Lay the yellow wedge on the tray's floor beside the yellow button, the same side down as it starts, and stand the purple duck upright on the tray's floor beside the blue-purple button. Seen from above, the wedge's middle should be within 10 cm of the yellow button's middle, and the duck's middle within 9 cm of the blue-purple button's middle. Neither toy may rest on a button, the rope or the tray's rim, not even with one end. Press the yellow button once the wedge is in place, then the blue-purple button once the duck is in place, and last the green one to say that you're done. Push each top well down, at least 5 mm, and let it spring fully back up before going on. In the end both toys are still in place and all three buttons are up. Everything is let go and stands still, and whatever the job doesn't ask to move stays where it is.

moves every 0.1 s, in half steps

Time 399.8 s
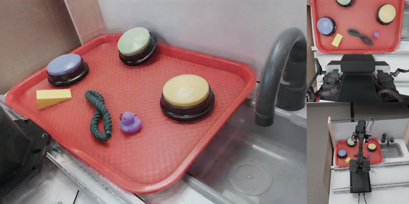C539 R455514329504600508427498569041

R491518510500502500500
R477532522500506500500
R461562540497514503500
R450584555495520506500
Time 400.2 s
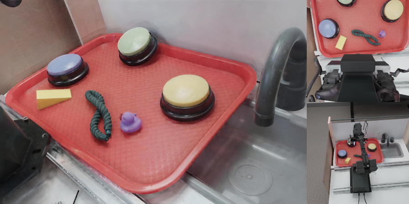C539 R450523335504600508434497575041

R443598559493522507500
R446602556492526506500
R448608548492528506500
R451614539490528508500
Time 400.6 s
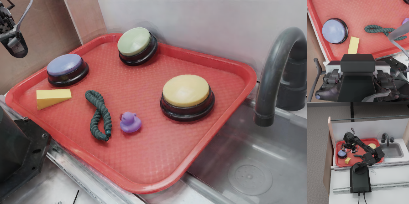C539 R439544346502600506452496587041

R466610523490524508500
R481600509490518505500
R492574500494514503500
R496552496494508503500
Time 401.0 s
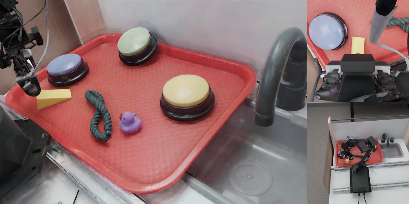C539 R436562349501600502460498592041

R499524499497506503500
R499508499497504503500
hold
hold
hold
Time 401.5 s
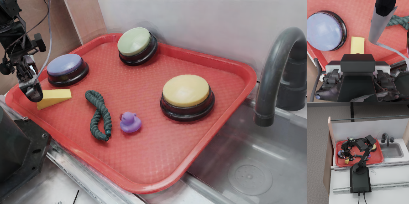C539 R436564348500600502460499592041

hold
hold
hold
hold
R502518504
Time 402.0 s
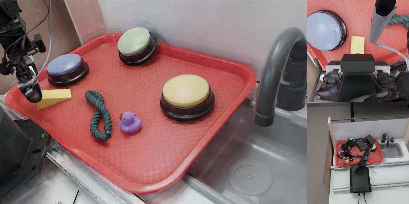C539 R436564349499600502461498592041

R502534507501502499500
R501540501
R501536496
R501524496
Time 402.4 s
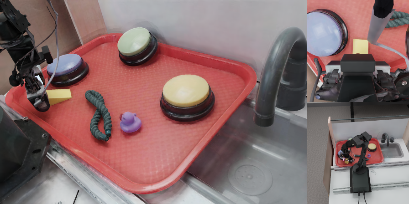C539 R436571350499600502462497592041

R501514496
R501506499500502500477
R503502497500502500477
R503502497501500499487
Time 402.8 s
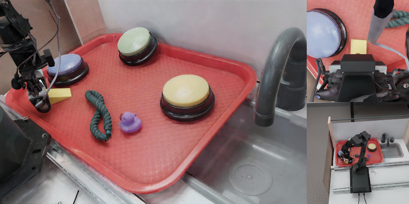C539 R436572350499600502462498593030

R501502499501500499489
R501502496499500499489
R500500497500500500489
R500484503
R500468503501498499490
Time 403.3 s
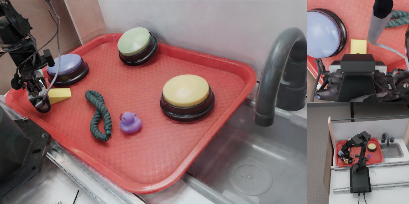C539 R436571349499600502463498593030

R499448504501496499490
R497432506
R499452510506496500490
R500480508
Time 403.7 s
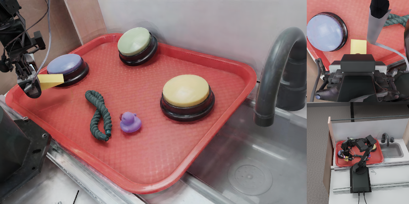C539 R436563349499600502463498593030

R500494503
R499494504
R499494504
R500494503
R500494503
R499498504
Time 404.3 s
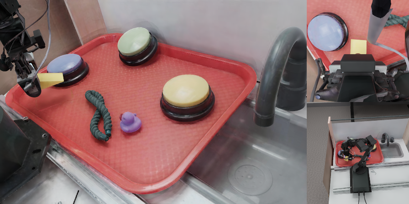C539 R436562349500600503462497593030

hold
hold
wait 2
R527502497499502499490
R554504497
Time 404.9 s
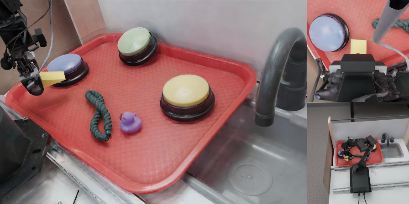C539 R439562350500600503460497592030

R593504493500508500490
R621506491500508500490
R634508489500510500490
R637508489500510500490
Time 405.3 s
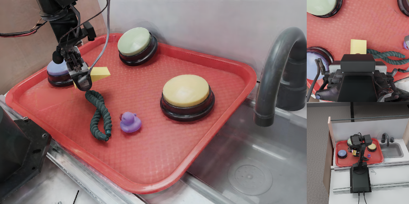C539 R462563348500600502460498592030

R628520490499510499490
R620528490500508497490
R577540492
R542544492
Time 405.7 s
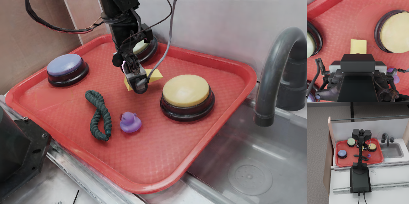C539 R481568347501600503464498593030

R512538492
R500530494497502503490
R497518494497502503514
R500510494499502501511
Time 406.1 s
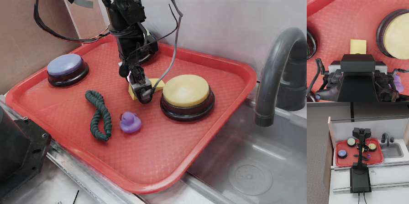C539 R482572347500600502464498593035

R501504496500502500508
R500506497
R500504497
R501504496
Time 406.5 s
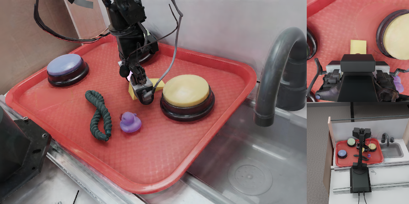C539 R482572347500600502464498593039

R500502497
hold
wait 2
R503472503
R502442507501502499500
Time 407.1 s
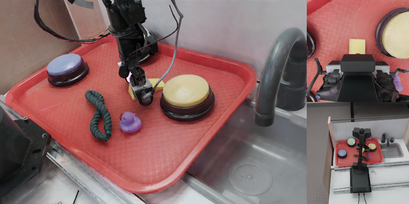C539 R481571346498600501464499593039

R524434492503506497467
R550436481503512494467
R580464454500522500480
R602484441500526500500
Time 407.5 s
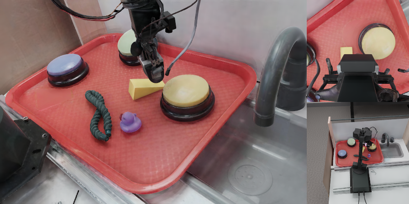C539 R493561340501600502475498597005

R588510451501522499500
R558528469501514499500
R524538489500506500500
R504540496499500501500
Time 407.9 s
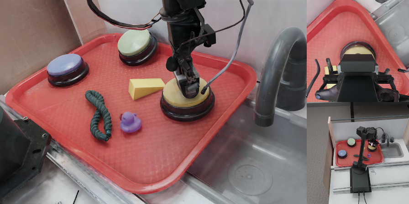C539 R502565334502600502484498599005

R497526500
R496516499
R496514499
R494514497
R494514497
R496512499
R496512499
R496512499
R497512500
R496512499
R496512499
R494512500
R494512500
R494512500
R496512499
R494512500
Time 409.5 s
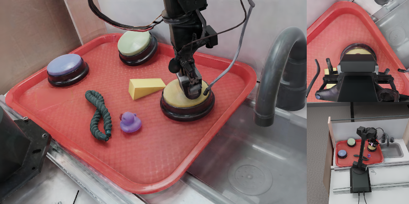C539 R503566335503600502483498599005

R496482502500500503536
R497452503501500501536
R465448485500498500523
R431452469500496500506
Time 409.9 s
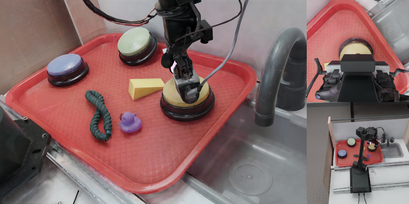C539 R499561332501600502484499599040

R399468457
R389486453500498497500
R423506465
R464520483
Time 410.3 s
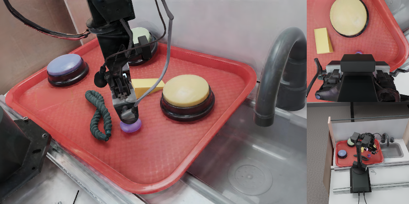C539 R481561325500600501482499598040

R488512495
R494500497
R503494500
R503494500
R503494500
R503492500
R503496500
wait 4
R499522499501500501500
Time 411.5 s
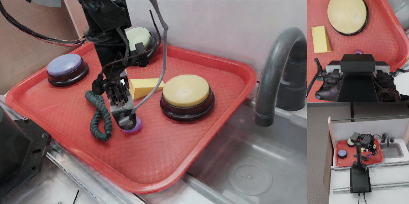C539 R480562324502600502482498598040

R497546500500498503500
R496550499
R491548498
R496532499
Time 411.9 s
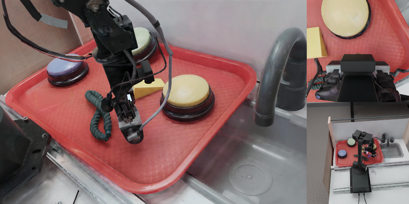C539 R480570324502600502481498598040

R496522499
R496512499500502503470
R496508499500502503470
R497504500499502501481
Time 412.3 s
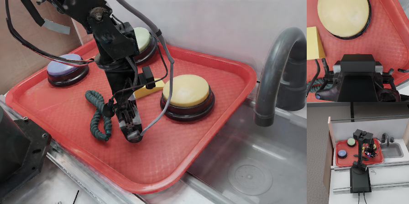C539 R480572324501600502481498598018

R496504499499500501492
R497504500500500503492
R496506502500502503492
R499486501500500500490
R503468503
R504446504
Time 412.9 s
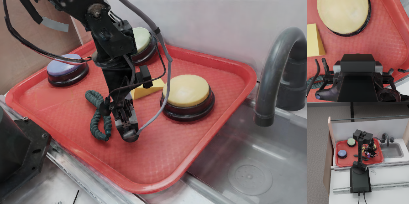C539 R479569324498600501481499598018

R506430503
R507452504503500494490
R507482504
R503494503
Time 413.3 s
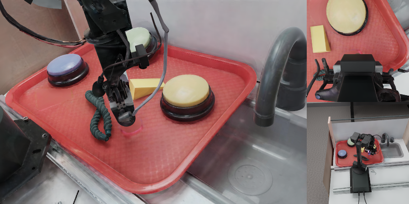C539 R480563324500600501481499598018

R503494503
R503494503
R503494503
R503496500
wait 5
R488504525499500501490
R475510548499498504490
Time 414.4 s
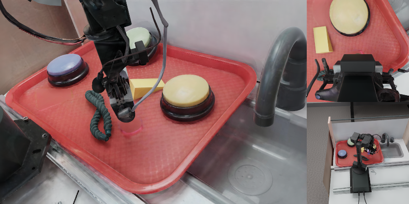C539 R480562325501600502482499598017

R460512583500496503490
R454512607501496499490
R447514617501490499490
R448516620501490501490
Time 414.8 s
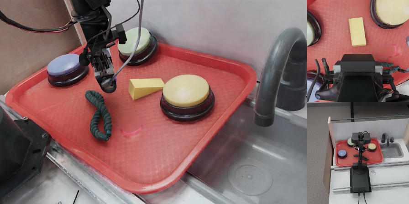C539 R470564347500600502479498598017

R447522614500492503490
R451528604500494500490
R465534571
R481538542500496500490
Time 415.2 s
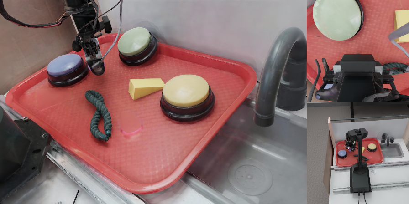C539 R461568365500600503474497597017

R491534513
R494530497496502502490
R494520495496502502524
R497512497499502501524
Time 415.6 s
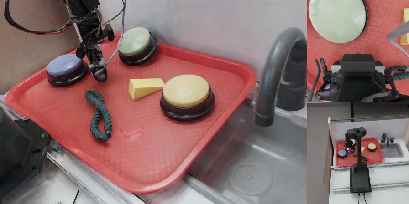C539 R461572366500600502474498597030

R499506499500502500517
R499508499
R499506499
R499506499
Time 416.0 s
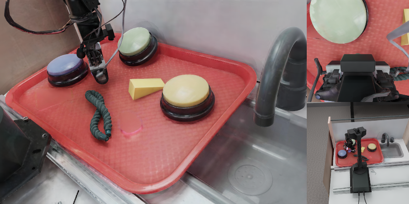C539 R461572367500600503475497597040

R499504499
R499504499
hold
hold
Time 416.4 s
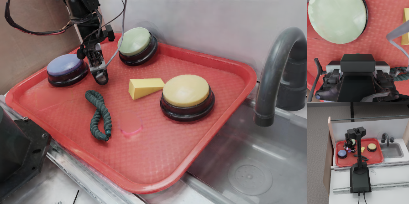C539 R461572366500600502475498597040

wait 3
R500470500
R502438504
R490430508501490499467
R479434514506482497467
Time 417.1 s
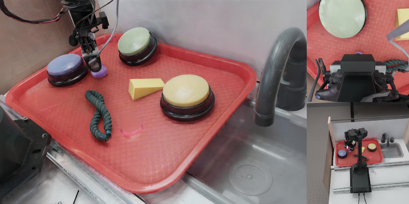C539 R459564366499600501472499596019

R437462513501462499479
R405482519500444500500
R416512518500452500500
R447534511500470500500
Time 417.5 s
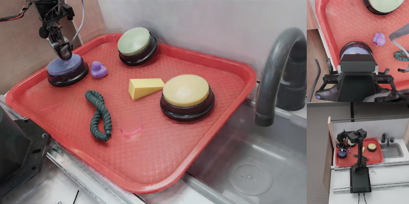C539 R444562371499600502446498584004

R480540504500486500500
R496540499
R501522499
R501514493
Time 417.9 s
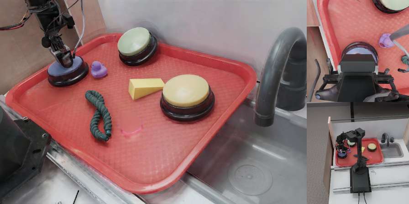C539 R443566372499600504444497583004

R501512493
R501510496
R501510496
R501512493
R501512493
R501512496
R501510496
R501510496
R501512493
R501510496
R501510496
R504484496499500499500
R507458498
R536450505505496491500
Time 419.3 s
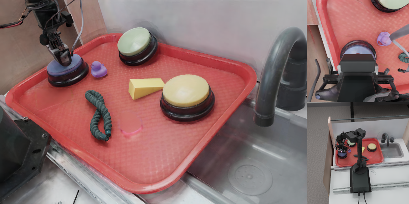C539 R443564371500600502443498582004

R564452513512494487500
R603468523522492476500
R630482529528492469500
R637492530530492467500
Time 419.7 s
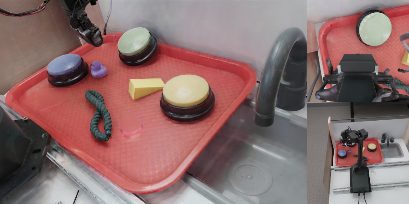C539 R463558376516597518438496578004

R632496528525492469500
R596514517516496479500
R561528510508498488500
R526536502501498496500
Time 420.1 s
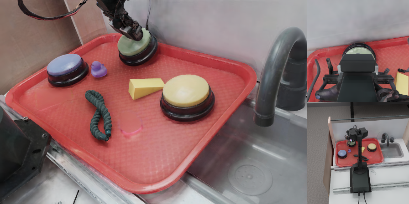C539 R480561380527592529436495576004

R507538495499500501500
R504524493
R504516493
R502514491
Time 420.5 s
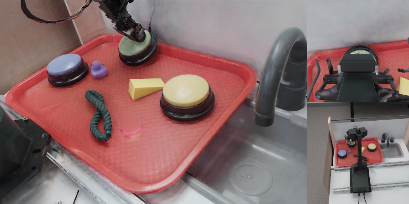C539 R480562381528591531435494575004

R502514491
R502512491
R502512491
R502512491
R503510494
R501510493
R501510493
R501508493
R501510493
R501508493
R501508493
R501508496
R501508493
R500510494
R501508496
R501510493
R501482496
R500454497500500500500
R485432487500500500537
R468418479501498499537
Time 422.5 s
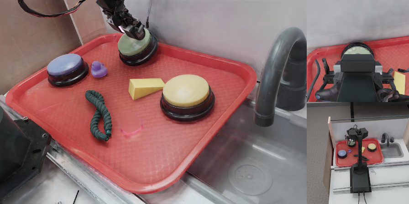C539 R479558377526593527436496576026

R456422471504498498524
R453432465506500500506
R465452473
R477464484506500500500
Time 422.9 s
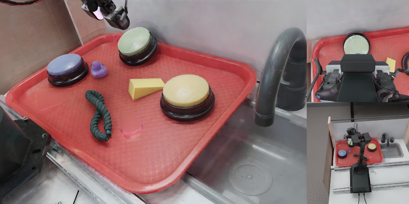C539 R473549371526593527435496576040

R486476495
R493482502
R493486505
R494486503
R494486503
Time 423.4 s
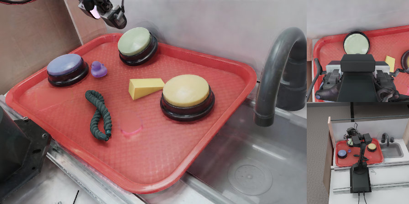C539 R472548370526592528435496576040

R494486503
R494490503
R497492503
R499494501
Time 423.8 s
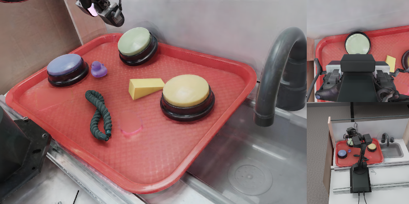C539 R472547370526592528435495576040

hold
hold
hold
hold
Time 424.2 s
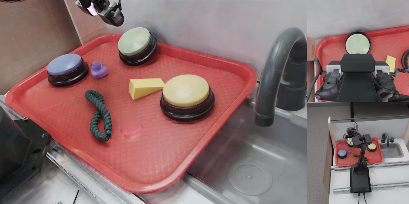C539 R471546370526592529435495576040

hold
hold
hold
hold
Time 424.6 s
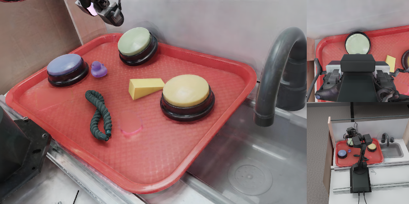C539 R471546370526592529435495576040

hold
hold
hold
hold
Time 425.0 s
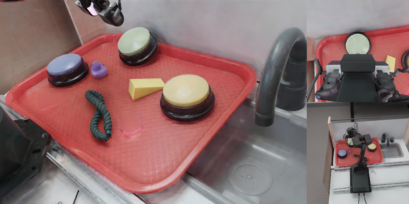C539 R471546370526592529435495576040

done
